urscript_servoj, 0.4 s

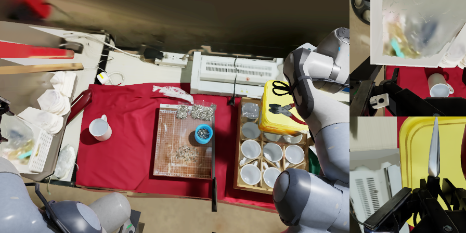R joints -22 22 17 -92 -4 114 -98, 662 -325 252, 1 4 -100, -100 -7 -1, 29. L joints 48 -23 10 -130 4 107 132, 219 622 350, 0 0 -100, 97 25 0, 88. Camera 70 6 1212, 35 9 -93, 25 -97 0
servoj([-0.3798, 0.3871, 0.2954, -1.6032, -0.0674, 1.9813, -1.7131]) # right
rq_move(171) # right
servoj([0.8296, -0.4031, 0.1782, -2.2708, 0.0630, 1.8619, 2.3012]) # left
rq_move(0) # left

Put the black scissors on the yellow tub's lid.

servoj([-0.3622, 0.3980, 0.2891, -1.6140, -0.1072, 1.9934, -1.7007]) # right
rq_move(255) # right
